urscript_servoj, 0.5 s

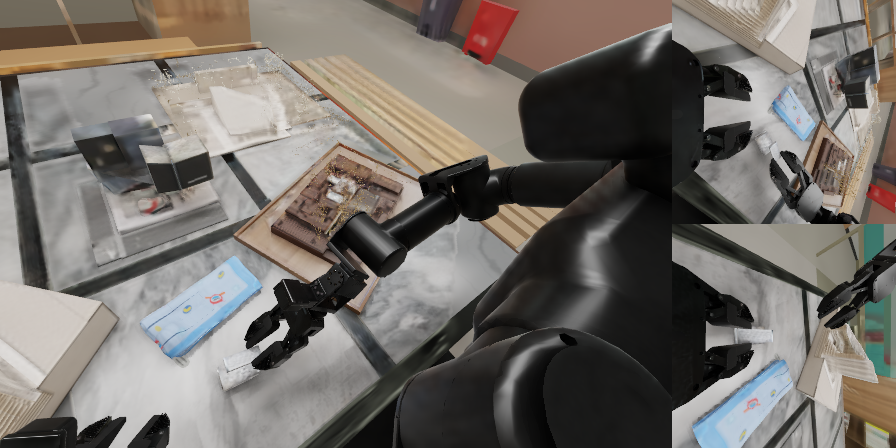R joints -53 -6 95 -93 -54 31 -10, 263 292 77, 10 78 -62, 99 -13 0, 27. L joints 79 48 56 -116 41 12 -41, 244 490 152, 57 -35 -74, -53 -85 0, 40. Camera 59 337 732, 46 -46 -75, -58 -80 13
servoj([-0.9333, -0.1028, 1.6592, -1.6217, -0.9416, 0.5496, -0.1795]) # right
rq_move(170) # right
servoj([1.3708, 0.8296, 0.9829, -2.0172, 0.7110, 0.2181, -0.7074]) # left
rq_move(132) # left

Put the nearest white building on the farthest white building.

servoj([-0.8991, -0.0468, 1.6837, -1.5030, -0.8943, 0.4895, -0.1402]) # right
rq_move(255) # right
rq_move(131) # left
